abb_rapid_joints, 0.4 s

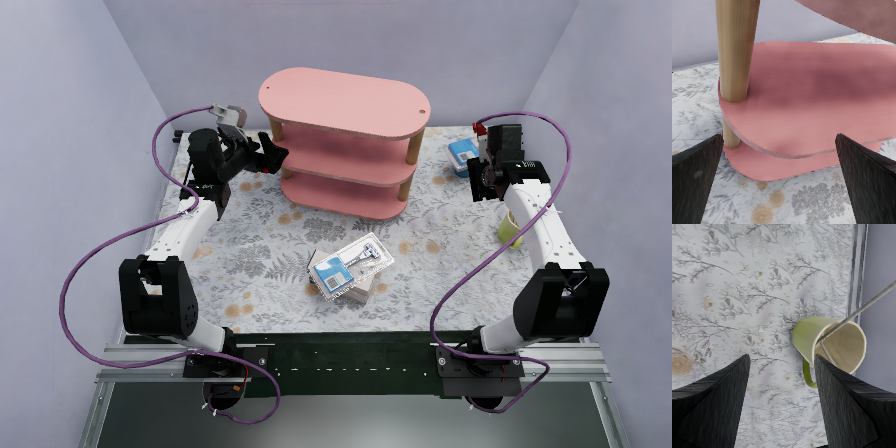R joints 0 86 78 -44 13 -11, 369 -349 191, 60 -23 -77, 1 -95 30, 51. L joints -3 87 64 11 29 -10, 460 198 256, 84 -52 -17, -47 -84 26, 91. Camera -172 16 949, 51 2 -86, 0 -100 -2
T_ROB_R: MoveAbsJ [0.2,86.2,77.9,-44.4,13.5,-11.0], vmax, fine, tool0;
T_ROB_R: g_MoveTo 51.1;
T_ROB_L: MoveAbsJ [-3.0,87.1,64.5,11.3,28.5,-9.6], vmax, fine, tool0;
T_ROB_L: g_MoveTo 91.2;

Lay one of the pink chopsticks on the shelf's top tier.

T_ROB_R: MoveAbsJ [-5.9,93.3,92.3,-47.6,20.8,-7.5], vmax, fine, tool0;
T_ROB_R: g_MoveTo 50.8;
